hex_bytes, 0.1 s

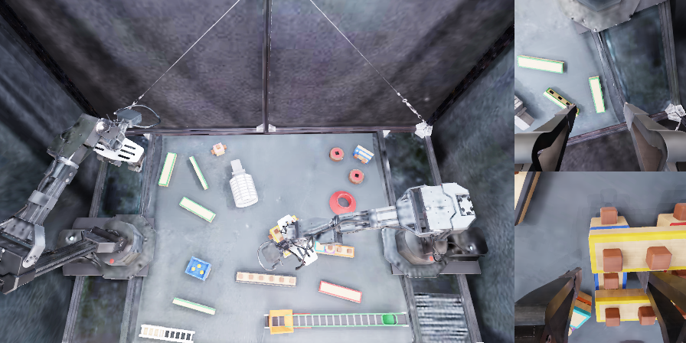R 103 1027 188, 1 100 0, -52 0 86, 55. L -385 820 377, 0 100 0, -94 0 34, 56. Camera 1056, -2 92 40, 100 2 0

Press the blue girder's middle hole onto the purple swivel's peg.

8008008008008008000E98008008008008008000D3
